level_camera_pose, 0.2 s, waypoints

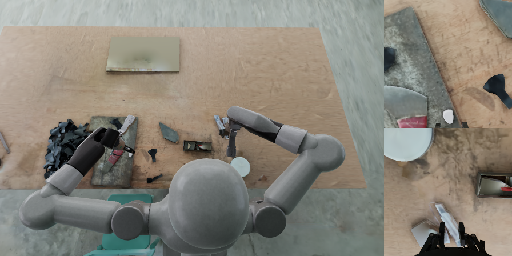R 206 1040 337, 1 100 0, -100 1 5, 23. L -340 1095 267, 4 100 5, 93 -2 -36, 37. Camera 1179, 2 94 34, 100 -2 0
R552760334501600500400501505023 L415774317504600505593498464037

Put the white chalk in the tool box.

R571756337500600500400500506022 L413779315501600501595500469036
